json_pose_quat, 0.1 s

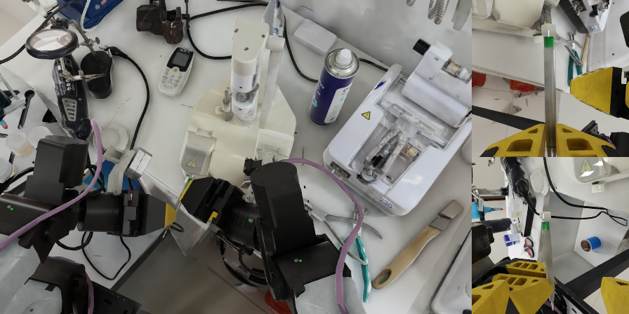R 206 79 153, 11 81 -57, -1 -58 -82, 66. L 175 127 133, 43 -74 -52, 0 -58 82, 7. Camera 46 -47 831, 35 15 -92, 41 -91 0
{"right": {"position": [0.206, 0.079, 0.153], "rotation": [0.459, -0.887, 0.028, -0.048], "gripper": 0.066}, "left": {"position": [0.175, 0.127, 0.133], "rotation": [0.450, 0.866, 0.101, 0.195], "gripper": 0.007}}

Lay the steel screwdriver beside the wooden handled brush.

{"right": {"position": [0.206, 0.078, 0.152], "rotation": [0.457, -0.888, 0.026, -0.048]}, "left": {"rotation": [0.450, 0.866, 0.101, 0.196], "gripper": 0.000}}
